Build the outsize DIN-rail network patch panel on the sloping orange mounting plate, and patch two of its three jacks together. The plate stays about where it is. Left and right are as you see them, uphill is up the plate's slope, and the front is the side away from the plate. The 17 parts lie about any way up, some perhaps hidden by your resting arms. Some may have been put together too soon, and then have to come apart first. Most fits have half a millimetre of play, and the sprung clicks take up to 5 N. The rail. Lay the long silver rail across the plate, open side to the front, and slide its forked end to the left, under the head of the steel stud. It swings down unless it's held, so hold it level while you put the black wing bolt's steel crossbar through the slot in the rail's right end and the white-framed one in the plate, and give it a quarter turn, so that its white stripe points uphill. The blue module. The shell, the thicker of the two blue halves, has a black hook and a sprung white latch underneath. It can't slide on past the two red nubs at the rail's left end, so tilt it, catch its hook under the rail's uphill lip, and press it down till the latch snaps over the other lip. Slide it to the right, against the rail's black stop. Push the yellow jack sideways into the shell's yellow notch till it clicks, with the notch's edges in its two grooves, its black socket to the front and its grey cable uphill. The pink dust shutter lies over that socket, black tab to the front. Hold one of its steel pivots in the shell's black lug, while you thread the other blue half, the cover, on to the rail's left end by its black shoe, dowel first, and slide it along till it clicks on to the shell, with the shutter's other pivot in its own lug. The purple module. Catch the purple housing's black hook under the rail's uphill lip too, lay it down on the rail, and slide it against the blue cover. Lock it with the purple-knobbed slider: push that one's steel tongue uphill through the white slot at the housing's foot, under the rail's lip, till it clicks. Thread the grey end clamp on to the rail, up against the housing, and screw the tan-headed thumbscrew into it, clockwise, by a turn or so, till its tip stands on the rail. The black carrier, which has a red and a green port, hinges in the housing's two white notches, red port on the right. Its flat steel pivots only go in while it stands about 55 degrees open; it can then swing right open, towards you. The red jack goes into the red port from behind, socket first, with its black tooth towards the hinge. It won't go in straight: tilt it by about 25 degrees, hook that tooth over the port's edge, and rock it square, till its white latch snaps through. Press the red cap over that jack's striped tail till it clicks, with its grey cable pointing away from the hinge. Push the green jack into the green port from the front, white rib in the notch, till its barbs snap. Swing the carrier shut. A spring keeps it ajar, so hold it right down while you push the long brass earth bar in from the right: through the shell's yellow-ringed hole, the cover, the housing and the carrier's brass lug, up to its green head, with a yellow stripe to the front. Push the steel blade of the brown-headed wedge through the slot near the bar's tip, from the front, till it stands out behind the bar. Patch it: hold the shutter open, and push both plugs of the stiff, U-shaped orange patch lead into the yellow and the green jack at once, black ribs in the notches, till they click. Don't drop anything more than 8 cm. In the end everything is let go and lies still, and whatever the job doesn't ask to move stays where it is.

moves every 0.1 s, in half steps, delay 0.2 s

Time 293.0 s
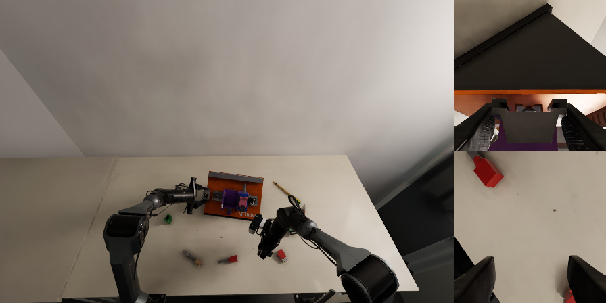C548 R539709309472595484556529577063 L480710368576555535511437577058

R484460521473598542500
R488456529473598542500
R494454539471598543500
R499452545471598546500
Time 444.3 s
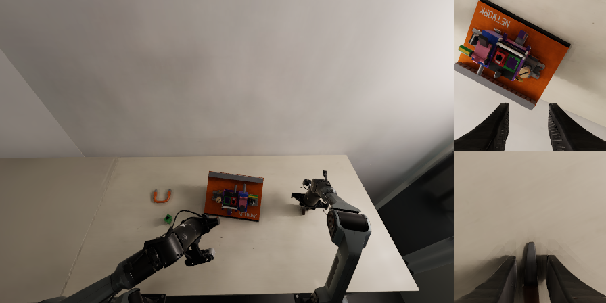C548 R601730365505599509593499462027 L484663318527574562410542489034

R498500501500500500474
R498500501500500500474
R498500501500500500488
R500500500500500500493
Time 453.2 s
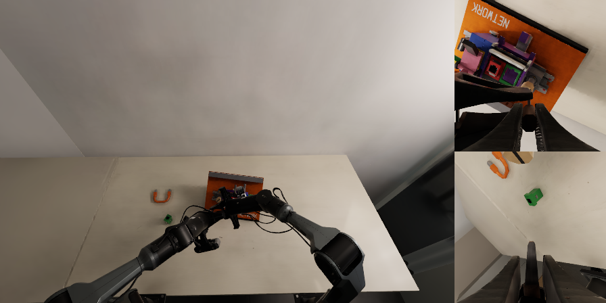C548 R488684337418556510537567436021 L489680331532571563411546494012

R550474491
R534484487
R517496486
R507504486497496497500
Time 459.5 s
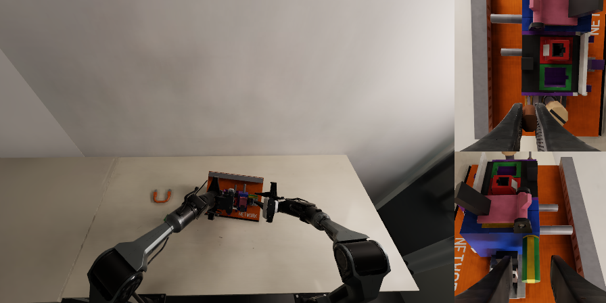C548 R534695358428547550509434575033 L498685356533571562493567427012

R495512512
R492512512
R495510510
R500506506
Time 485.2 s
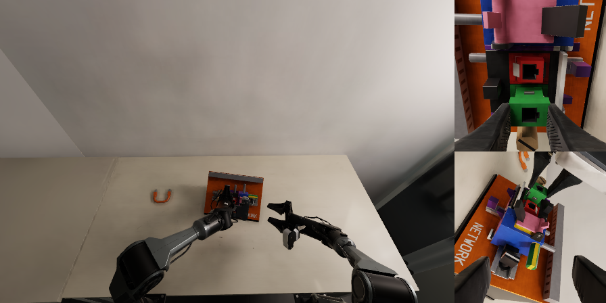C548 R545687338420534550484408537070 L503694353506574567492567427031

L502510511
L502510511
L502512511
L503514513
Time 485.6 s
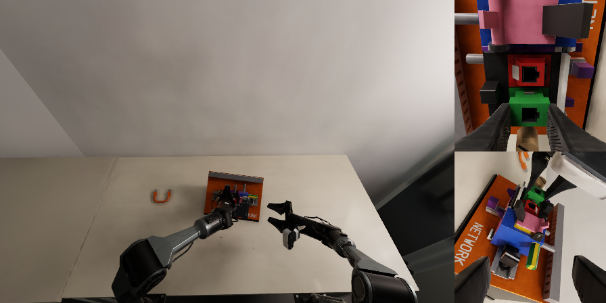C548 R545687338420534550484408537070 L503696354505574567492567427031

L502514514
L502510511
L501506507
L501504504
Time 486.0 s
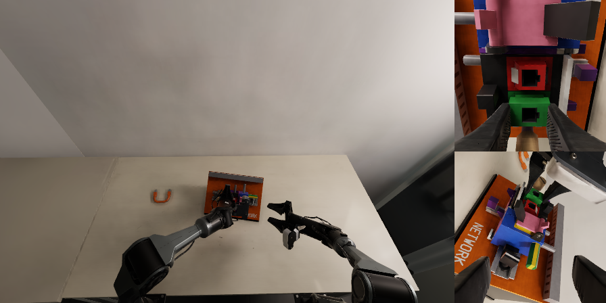C548 R545687338420534550484408537070 L503697356505574567492568427031

L501502504
L501502504
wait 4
L501502502500500500514
L501502502500500500505
hold
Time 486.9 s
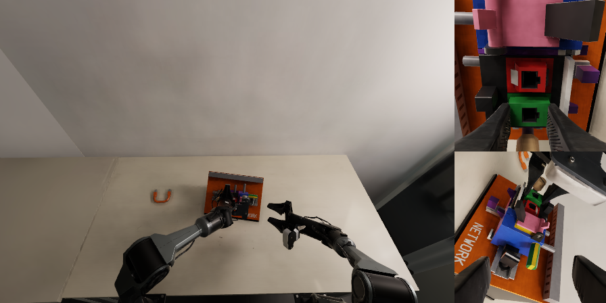C548 R545687338420534550484408537070 L503698356506574567492568427032

hold
L500494497
L500494497
L500494497
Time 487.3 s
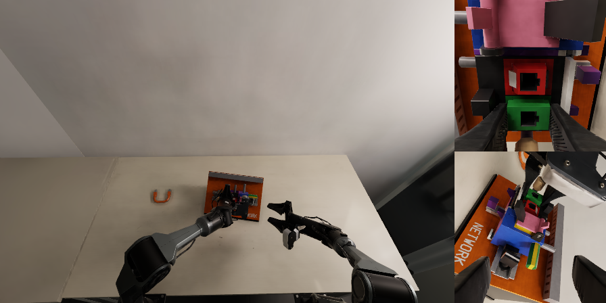C548 R545687338420534550484408537070 L503699357505574567492567427036

L500494497
L500496497
L500496497
L500496497
L500496497
L500496497
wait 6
L501490492
L501482483
L496460474
L491442471499498498500
L472412492497488497500
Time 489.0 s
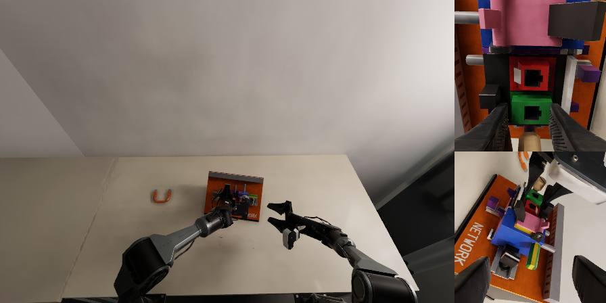C548 R545687338420534550484408537070 L503696356506573568493568427036

L459388517495478494500
L438398538487468488500
L415424549481460484500
L389486558476448478500
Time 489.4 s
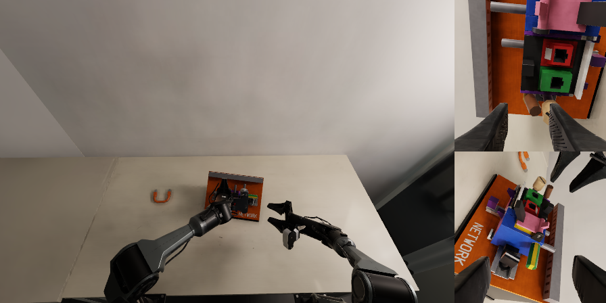C548 R545687338420534550484408537070 L500681355503574567502567426036

L377530566474440475500
L364564569472432471500
L357580567474428470500
L354580557477426467500
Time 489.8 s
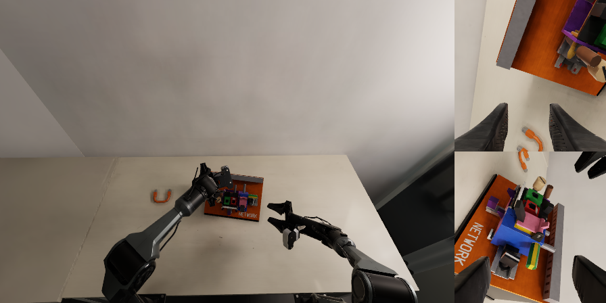C548 R545687338420534550484408537070 L481676365494581558533556424036

L351576551478426466500
L349574542482424463500
L347572537484422463500
L345572525487422464500
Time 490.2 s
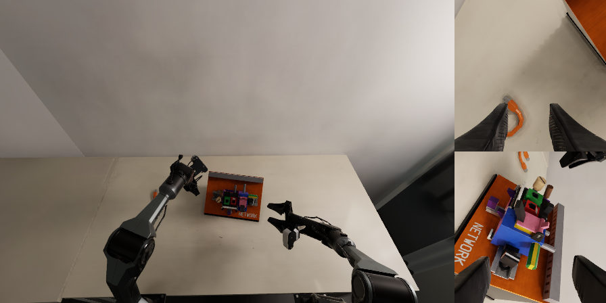C548 R545687338420534550484408537070 L459686372487589544566541437036

L345570519489422462500
L356582513493426464500
L364594511497430466500
L395602513499448474500
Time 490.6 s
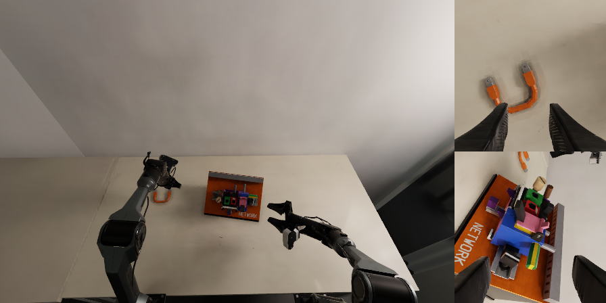C548 R545687338420534550484408537070 L429698375489595529595518477036

L423608511500462479500
L458588512500478487500
L482566513502490493500
L494540511
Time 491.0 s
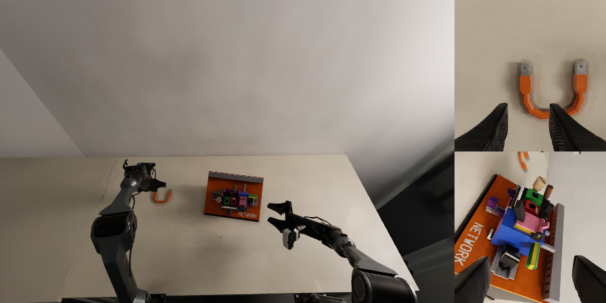C548 R545687338420534550484408537070 L412713376494597524600505506036

L497524508
L498518507
L498516504
L498516504
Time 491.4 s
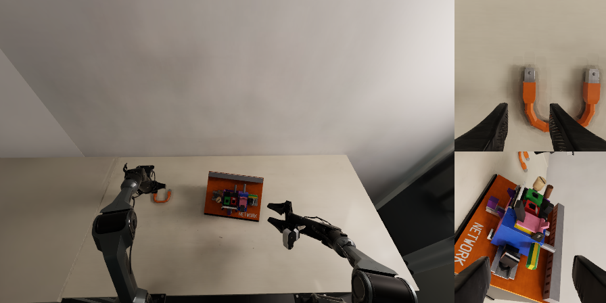C548 R545687338420534550484408537070 L411717377495597525600503509036

L498516504
L500514503
L500510500
L500504500
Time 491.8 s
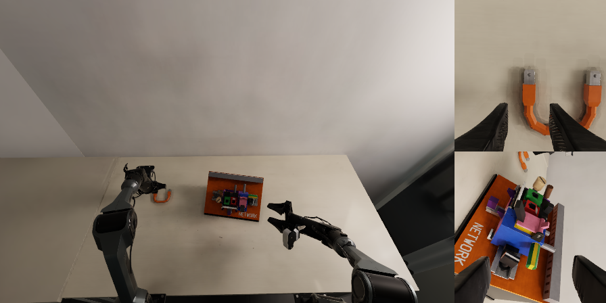C548 R545687338420534550484408537070 L411718377495597525600503509036

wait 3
L498508501
L497518503
L498526507
L498530507
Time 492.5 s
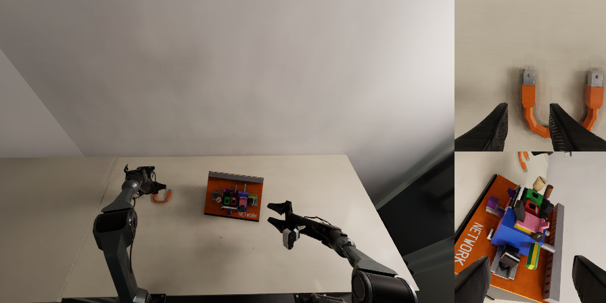C548 R545687338420534550484408537070 L411720377495597525600502509036

L500528506
L501518504
L501514504
L501514504
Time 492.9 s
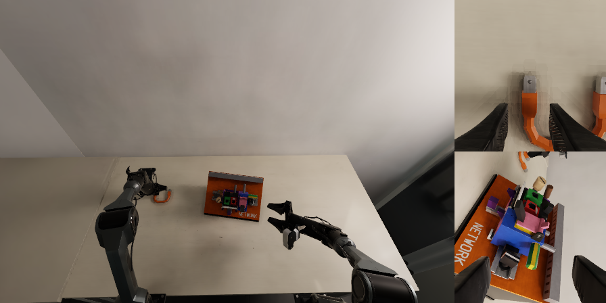C548 R545687338420534550484408537070 L411724378495597525600502509036

L500516506
L501516507
L501516507
L502508506
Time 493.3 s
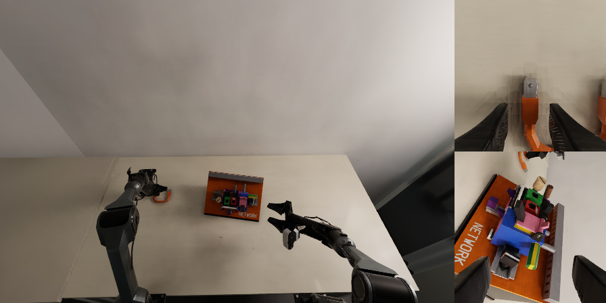C548 R545687338420534550484408537070 L411727379495597525600502509036

L500500506
L501496504
L501496504
L501496504
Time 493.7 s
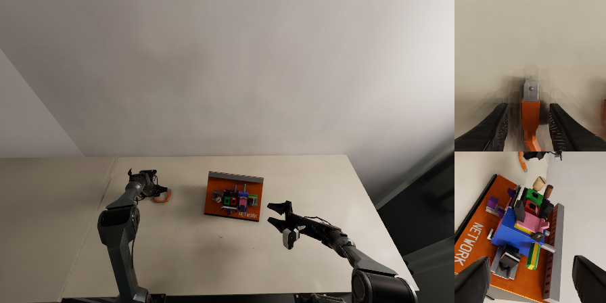C548 R545687338420534550484408537070 L411729379495597525600502509036

L500496503
L500496503
L500496503
L500498503
L500496503
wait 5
L500500500500502500464
L500500500500502500464
L500500500500500500479
L500500500500500500487
L500500500500500500488
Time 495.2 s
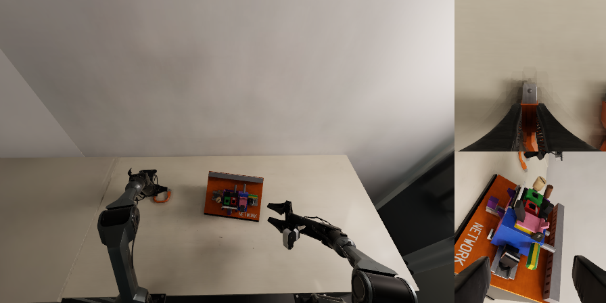C548 R545687338420534550484408537070 L411729379495597525600502509014

L499500498500500500488
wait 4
R485496497489502509500 L500490500
R471492494479504521500 L502482499
R443486486454508539488 L511460498500506503490
R423480481436510555488 L523438499502514506490
R413476472422512562486 L561416498509538516490
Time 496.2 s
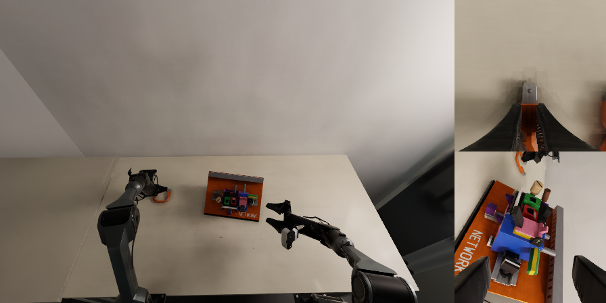C548 R542686337418532548490410543067 L411728379495597525600502509013

R412476468414512566491 L600406496512560526490
R413478464410510564487 L632404484516580537490
R416480461407508561491 L645406476520588541490
R423482456405506558490 L646406464524592543490
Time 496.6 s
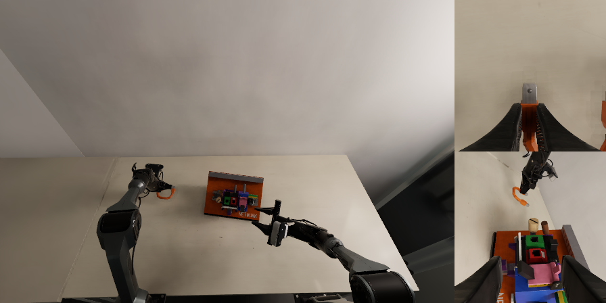C548 R527682331412523541519437576049 L421715380494595532599510489013

R424482452404506554494 L645406460527592543490
R429484448404504551500 L640408448531592542490
R433486447403502547500 L639410438532592541490
R438494461418502536500 L635412427535592541490
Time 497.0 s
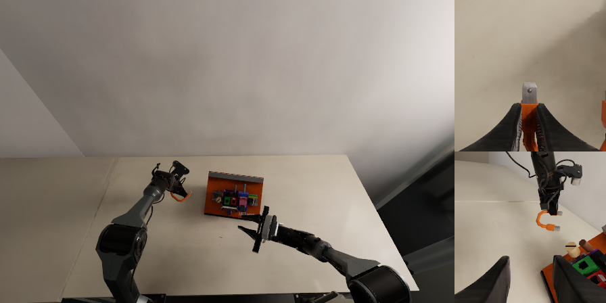C548 R515680324408515535533484593037 L443702376494589544581530450013

R440498473433502529500 L630412418538592541490
R450504490461502515500 L624416404541594541490
R460502505480502507500 L619418396544594539490
R477498510494502502500 L611424386545592537490
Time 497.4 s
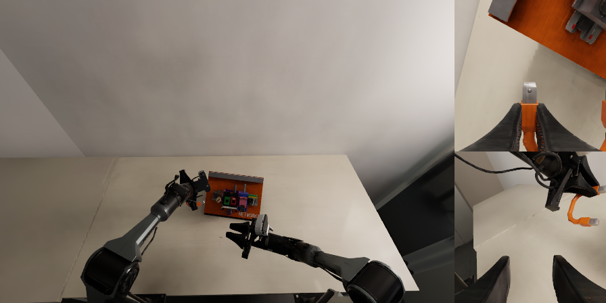C548 R503678315405509529531540586037 L469685363506578562532558425013

R487496509 L604426379550592536490
R494496505 L591434372553590534490
R495496504 L579438368553588531490
R495498504 L557452391545570525490
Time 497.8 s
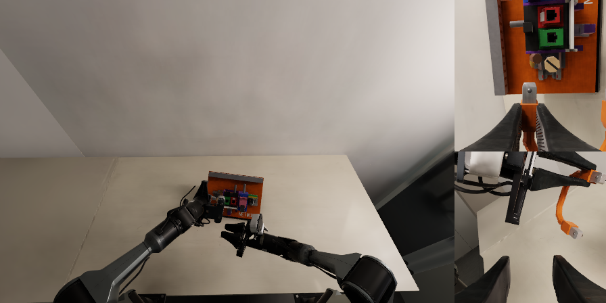C548 R500679316405509530531546583037 L488672344529564571481576438013

R495496504 L540464415537554518490
R497498503 L521480453522532510490
L510492478512516505490
L503498492505506503490
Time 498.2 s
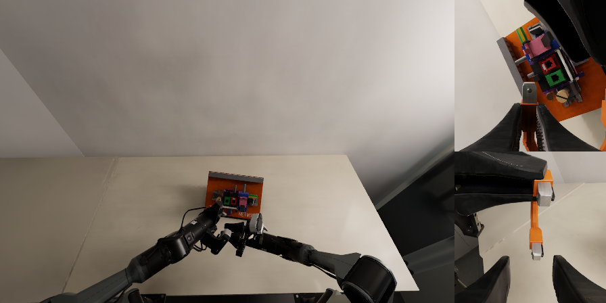C548 R499678316405509530531546583037 L498665327549553569454583469013

L502500496
hold
hold
hold
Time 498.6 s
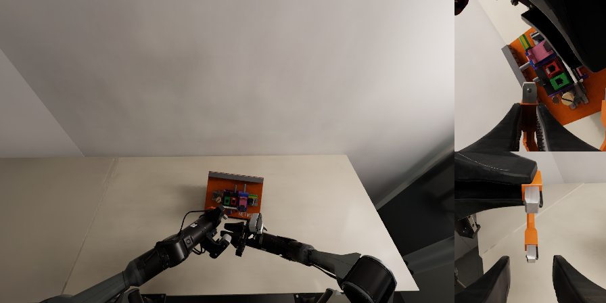C548 R499678316405509530531546583037 L499664325551552569451583474013

hold
hold
hold
R493500504
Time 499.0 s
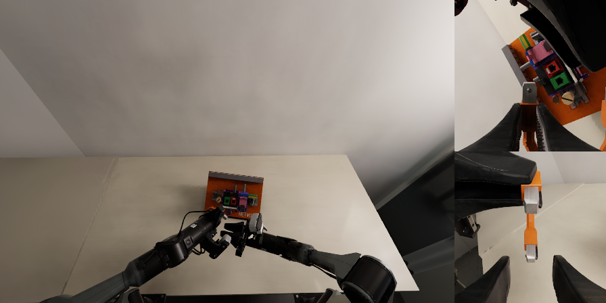C548 R499678316405509530531546583037 L498664325551551569450583475013

R484502506498500501500
R472502511
R465504512
R475502508
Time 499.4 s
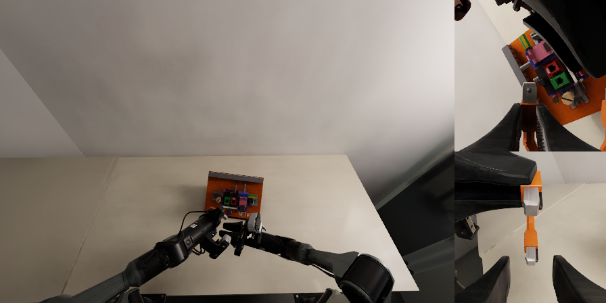C548 R497679317405509530531546583037 L498664325551551569450583475013

R478502508
R478502508
R475502508
R484500506
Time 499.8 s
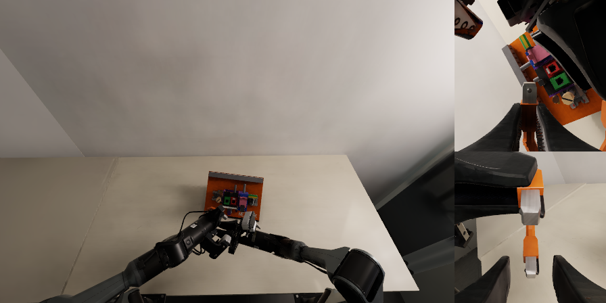C548 R493679318405509530531546583037 L498664325551551569450583475013

R488500505
R488500505
R484502506
R483502504
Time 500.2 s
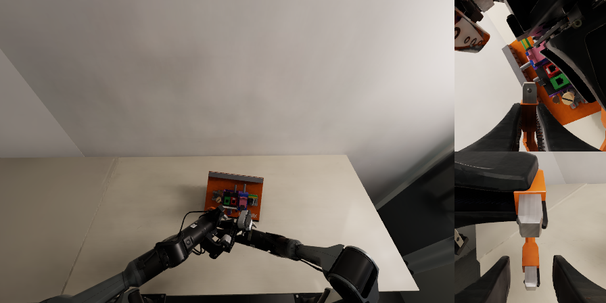C548 R490679319405509530531546583037 L498664325551551569450583475014

R484502506
R490500503
R497500503
R500498500
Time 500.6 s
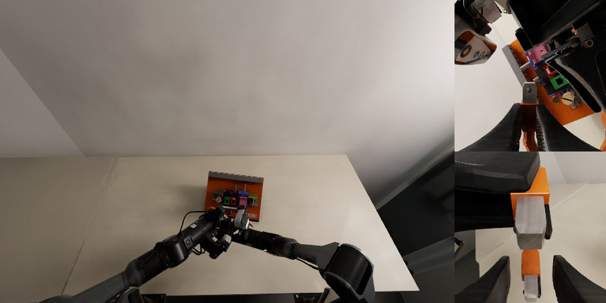C548 R487680320405509530531546583037 L498664325551551569450583475014

hold
hold
R500498500501500502463
R500498500501500502463
R500498500500500500479
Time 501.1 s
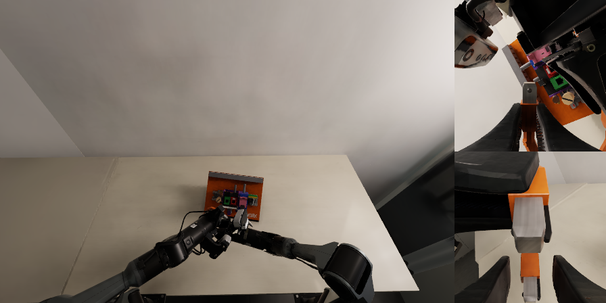C548 R487680320405509530531546583030 L498664325551551569450583475014

R500500500498500501488
R500500500498500501488
R500500500498500501488
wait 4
L500500500500500497514
L500500500500500497514
L492492488499500498511
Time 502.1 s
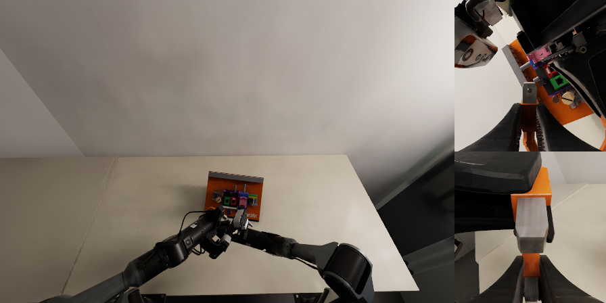C548 R487680320405509530531546583014 L498664325551551569450583475014

L483488480
L478488477
L483496483
L478492477
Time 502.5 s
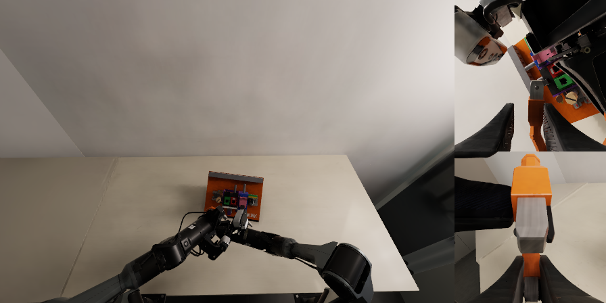C548 R487680320405509530531547583014 L498662323553549569452585476026

L472486471
L476490476
L484498487
L492502497
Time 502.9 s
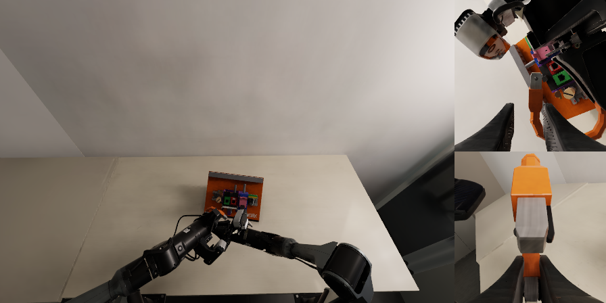C548 R487680320405509530531547583014 L495659320553549569452584476026

L495502497
L493502498
L494502500
hold
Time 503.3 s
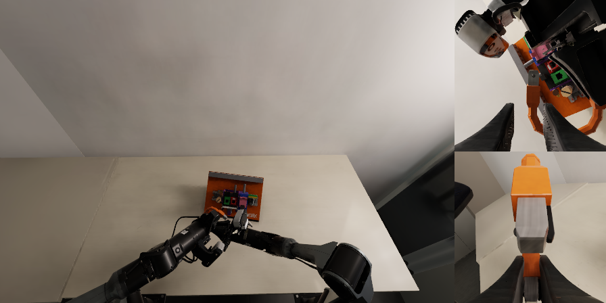C548 R487680320405509530531547583014 L494659319552550569452584476026

hold
hold
hold
hold
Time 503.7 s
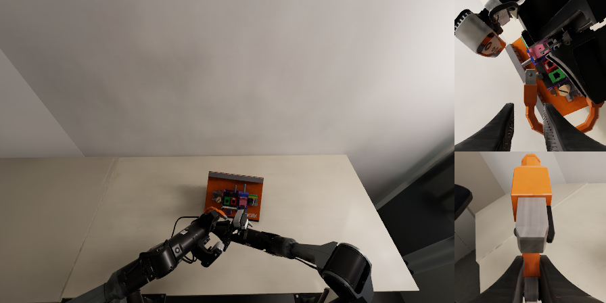C548 R487680320405509530531547583014 L494659318552551569451583475026

R524494498 L491502502492490494500
R550488497 L484504506483482486500
R592484484504502499490 L471508506464466470500
R619484469507502499490 L461510504449452459500
R598484473529500491490 L459510498439444450500
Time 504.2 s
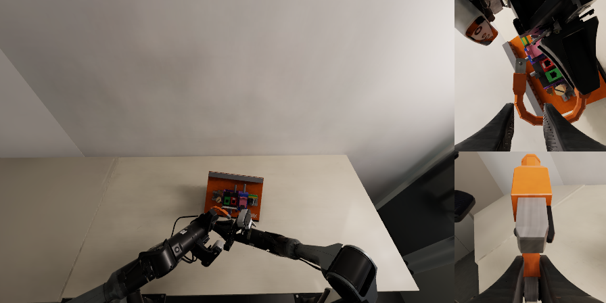C548 R492679320405508532532546583014 L492659319550553569455584468026

R568482484551500483490 L461510491432440445500
R528478505577498470490 L469512485432440442500
R508474519592500466490 L475512480431440441500
R496474530600502459490 L482518476431440441505
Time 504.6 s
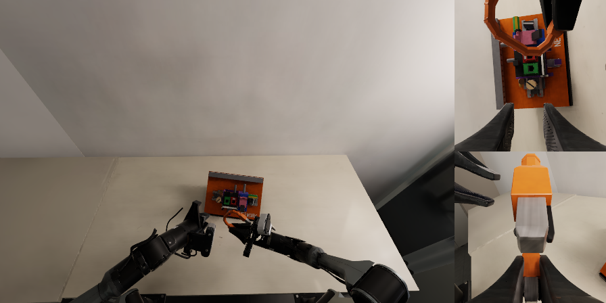C548 R506676317406507533534535587014 L486661319544561566486577438026

R494470536603504457490 L486522475431440441505
R494468539604506455490 L492522475432440440500
R494466539603506457490 L496524477432440440500
R494464536600508457490 L499522477431440438500
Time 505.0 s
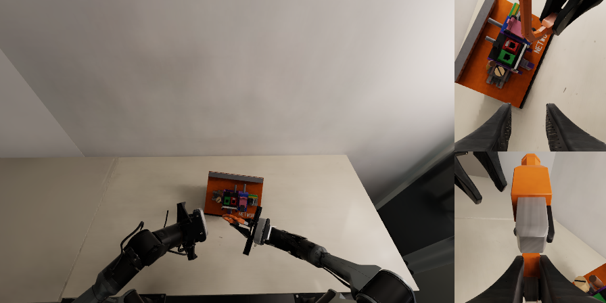C548 R506671321407507536533472590014 L482663315545570555536541416030

R496462535597508456490 L502520477431440438500
R498468528578508462490 L505512478432442437500
R500474524559506470490 L507506481432442437500
R500484516533504483490 L508498485432444437505
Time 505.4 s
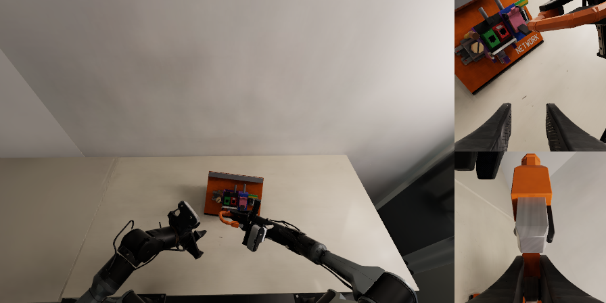C548 R505666327409506541521422558014 L482665312553572545569494428030

R501490510515504493490 L509492489432444437505
R501494507 L509486492434446435500
R502496506 L507480496434446433500
R502496506 L507474502434448430500
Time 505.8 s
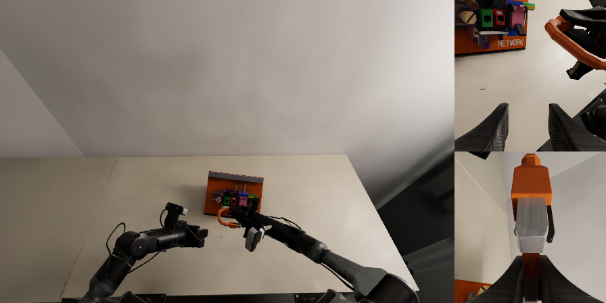C548 R505664329410506543513410541014 L483665310563567540577452458035

R502498506 L507470505434448430500
R502496506 L505464509436452428500
R501498504 L500460513437454427500
L508470519449464438500
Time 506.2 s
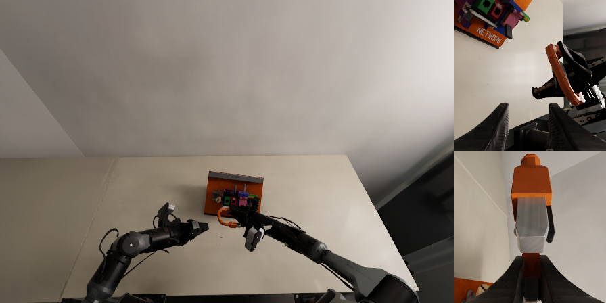C548 R505663329410506544513409540014 L484660310574555539558419503035

L517480523459472449500
L521496521474482470500
L521508521484490485500
L513514515493494495500
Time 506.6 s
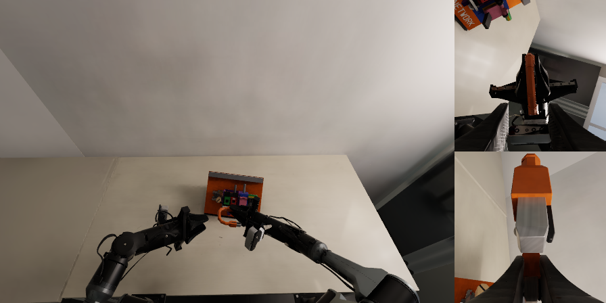C548 R505663329411506544514410540014 L486653312582538543523410537035

L506518513494496500500
L502518511496496501500
L501518510494498500500
L499516508494498500500
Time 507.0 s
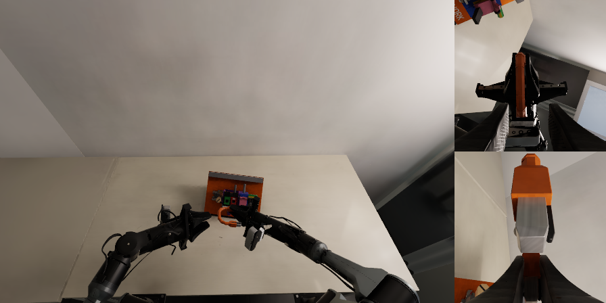C548 R505663330411506544514410541014 L489651314583534545515410540035

L499516508
L500514506
L498510504
L498504504
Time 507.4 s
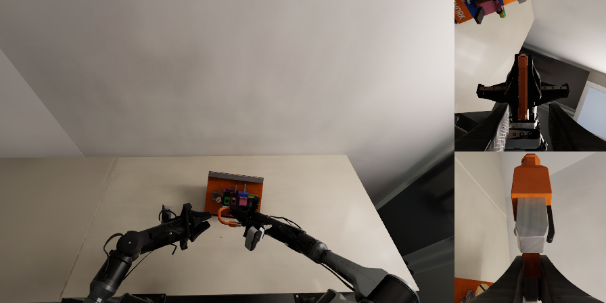C548 R505663330411506544514410541014 L489652314583534544515411542035

hold
hold
hold
hold
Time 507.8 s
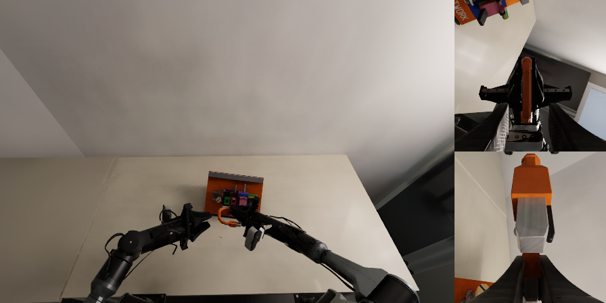C548 R505663330411506544514410541014 L489653315583535544515411543035

L505504506498502501500
L512510514
L521512519
L527508519
L529504515
L525500513
